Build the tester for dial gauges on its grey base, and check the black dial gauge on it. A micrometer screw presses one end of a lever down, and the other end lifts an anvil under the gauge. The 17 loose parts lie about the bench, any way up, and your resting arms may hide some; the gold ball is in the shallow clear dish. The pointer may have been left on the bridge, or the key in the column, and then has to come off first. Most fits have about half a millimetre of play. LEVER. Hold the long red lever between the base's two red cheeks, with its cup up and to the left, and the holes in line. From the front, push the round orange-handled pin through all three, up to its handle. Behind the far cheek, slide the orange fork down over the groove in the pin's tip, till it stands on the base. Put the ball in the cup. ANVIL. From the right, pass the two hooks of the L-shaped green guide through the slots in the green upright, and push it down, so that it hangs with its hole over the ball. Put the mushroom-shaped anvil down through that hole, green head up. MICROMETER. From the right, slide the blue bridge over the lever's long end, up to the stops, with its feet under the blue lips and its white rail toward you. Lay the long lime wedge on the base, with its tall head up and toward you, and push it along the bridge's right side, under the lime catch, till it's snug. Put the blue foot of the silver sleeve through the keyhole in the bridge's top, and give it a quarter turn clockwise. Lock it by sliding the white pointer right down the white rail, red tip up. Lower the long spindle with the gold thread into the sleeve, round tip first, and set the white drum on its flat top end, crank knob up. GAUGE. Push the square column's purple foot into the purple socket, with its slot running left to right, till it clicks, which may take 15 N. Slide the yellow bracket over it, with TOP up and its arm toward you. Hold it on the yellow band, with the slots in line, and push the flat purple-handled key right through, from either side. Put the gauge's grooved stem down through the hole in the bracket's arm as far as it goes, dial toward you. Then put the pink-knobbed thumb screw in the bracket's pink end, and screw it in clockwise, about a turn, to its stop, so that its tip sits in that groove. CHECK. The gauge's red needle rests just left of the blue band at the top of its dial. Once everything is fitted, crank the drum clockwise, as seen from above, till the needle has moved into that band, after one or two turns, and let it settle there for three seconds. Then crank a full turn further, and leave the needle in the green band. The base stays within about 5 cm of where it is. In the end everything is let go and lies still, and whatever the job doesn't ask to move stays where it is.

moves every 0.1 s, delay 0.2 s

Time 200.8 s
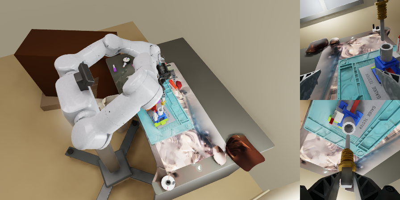C555 R516718397541588477555497584015e489624344 L530735433536538415407525472082e440676468

R496503504e488494512
R499501505498498499490
R499500505
R498500503
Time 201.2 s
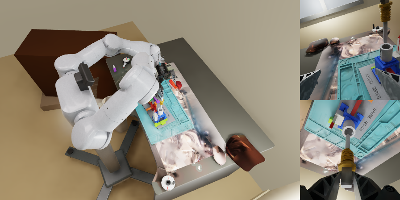C555 R514719399542587475554499584015e487623348 L530735433536538415407525472082e440676468

hold
Re495497504
Re495497504
hold
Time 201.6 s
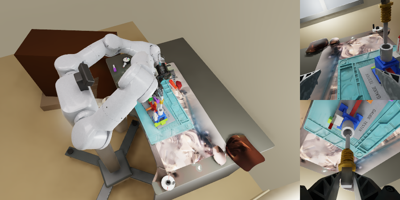C555 R514719400542587475553499585015e486622350 L530735433536538415407525472082e440676468

hold
hold
hold
hold
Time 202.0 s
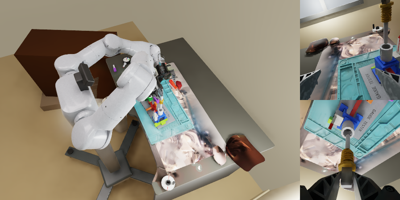C555 R514719400542587475553499585015e485622351 L530735433536538415407525472082e440676468

hold
hold
R501502500
R501504499
R500505498
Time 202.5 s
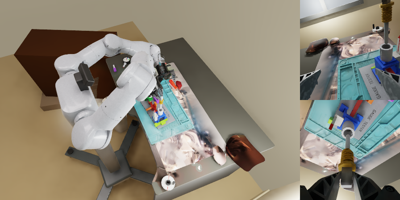C555 R514719400542587475553499585015e484622351 L530735433536538415407525472082e440676468

R499506498
R499507499e497500505
R500507499e496500505
R500505499
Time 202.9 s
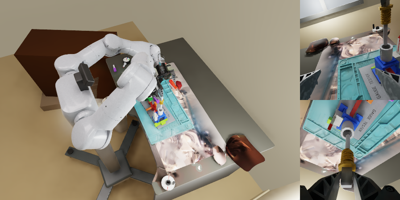C555 R514721400542587475553499585015e485622351 L530735433536538415407525472082e440676468

R500504500
R499505500
R499507499
R499507499
